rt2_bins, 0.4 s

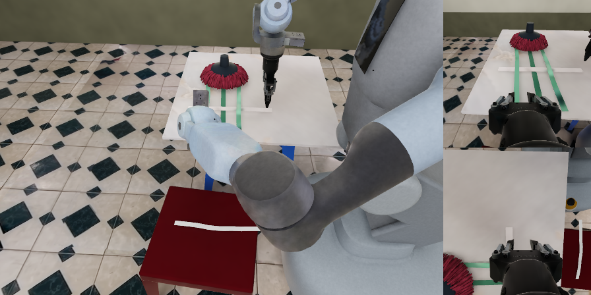R 263 -288 67, -2 0 -100, 0 100 0, 40. L 462 -194 34, 3 -77 -64, -100 -3 -1, 32. Camera 367 585 692, 4 -71 -70, -100 -6 0

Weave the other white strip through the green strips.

0 117 223 135 128 128 130 155 100 131 122 124 129 131 176
